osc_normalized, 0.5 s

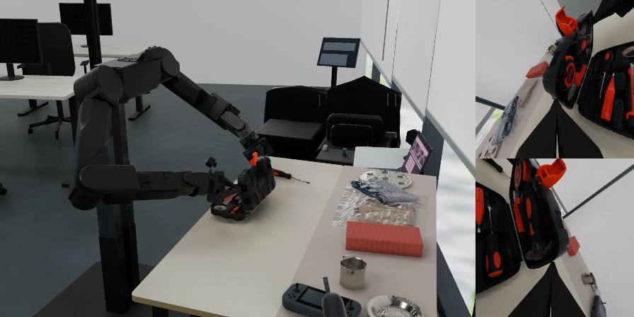R 450 -121 131, 79 56 -23, 52 -41 75, 0. L 461 150 130, 63 -74 -24, -70 -42 -57, 0. Camera 998 -1598 813, -33 88 -34, 94 35 0

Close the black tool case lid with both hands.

[-0.278, 0.029, -0.202, 0.039, 0.477, 0.005, 1.00, -0.273, 0.030, -0.220, 0.047, 0.476, 0.009, 1.00]
